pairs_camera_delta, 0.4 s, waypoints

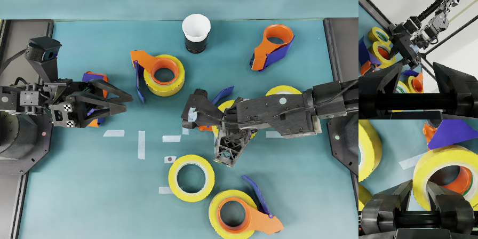R 127 49 627, 4 27 96, 38 -90 23, 20. L -112 -33 477, 100 1 -3, -4 40 -92, 50. Camera 679, -4 -28 -96

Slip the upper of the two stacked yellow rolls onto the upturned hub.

R: position x=-4 y=-4 z=-6 rotation rx=-0.2 ry=-1.1 rz=+0.4 grip=-20 | L: position x=+0 y=+0 z=+0 grip=-1
